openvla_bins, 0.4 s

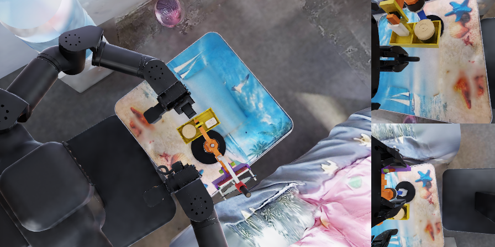R -5 183 1206, 2 11 99, -51 -85 10, 71. L 3 -66 1361, 21 17 96, -56 -78 26, 12. Camera 1497, 0 -12 -99

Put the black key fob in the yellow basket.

128 128 128 128 128 128 175 145 132 122 130 135 129 0
